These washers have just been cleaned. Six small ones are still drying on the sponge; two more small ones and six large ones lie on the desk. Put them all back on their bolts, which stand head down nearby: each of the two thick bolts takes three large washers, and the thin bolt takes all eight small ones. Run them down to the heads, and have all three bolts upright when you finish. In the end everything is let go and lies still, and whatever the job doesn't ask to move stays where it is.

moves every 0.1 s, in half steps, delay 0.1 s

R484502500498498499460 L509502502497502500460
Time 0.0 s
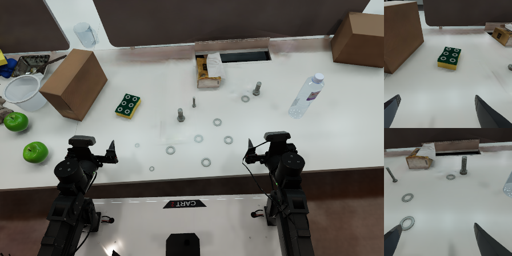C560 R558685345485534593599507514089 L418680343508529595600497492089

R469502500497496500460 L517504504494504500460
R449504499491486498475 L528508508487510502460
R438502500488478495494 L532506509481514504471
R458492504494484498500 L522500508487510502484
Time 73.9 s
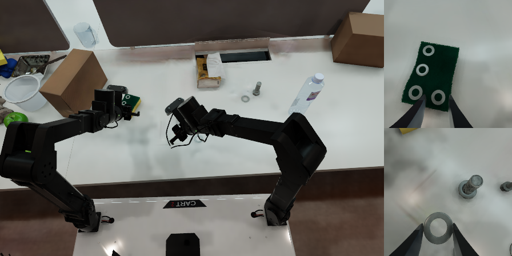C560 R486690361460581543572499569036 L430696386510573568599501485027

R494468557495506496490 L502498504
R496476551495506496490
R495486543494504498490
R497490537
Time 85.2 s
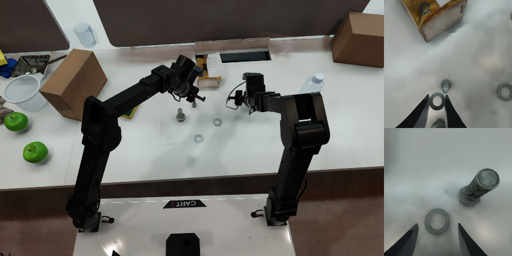C560 R556703404506576565600499492048 L497689397527587541583501444019

L517502501500506500490
L516500500
L510496501
L507492501
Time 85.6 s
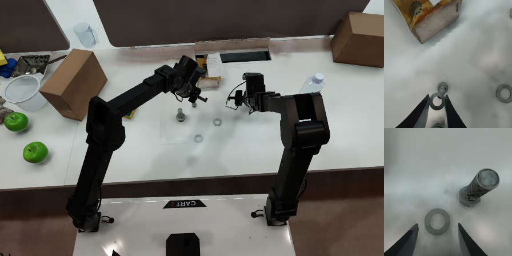C560 R556703404506576565600499492048 L499690397527588540582501442019

L506492500
L504492501
L506492500
L506492500
L504494501
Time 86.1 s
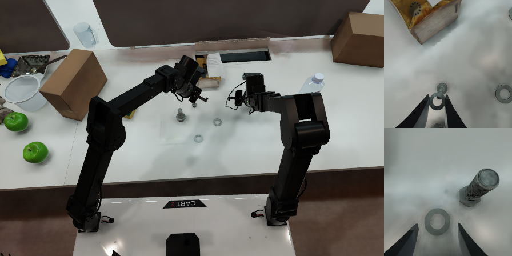C560 R556703404506576565600499492048 L499690397528587540581501442019

L503496500
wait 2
L502502501
L502506501
L502508501
L502510501
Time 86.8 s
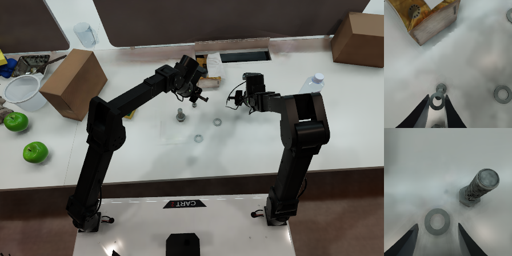C560 R556703404506576565600499492048 L500690397528587540581501442019

L500512500
L500512500
L500512500
L500512500
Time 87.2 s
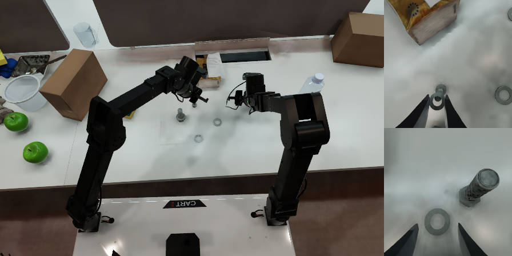C560 R556703404506576565600499492048 L500691397528587540581501442019

L500512500
L502510501
L502512501
L500514500
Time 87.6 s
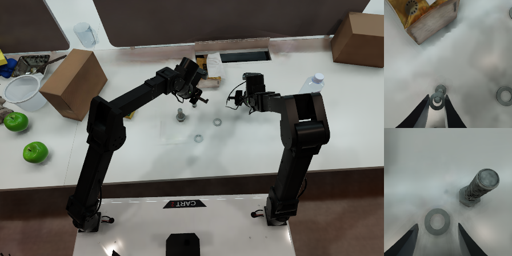C560 R556703404506576565600499492048 L500692397528587540581501442019

L500516500
L502518501
L500520503
L500522503
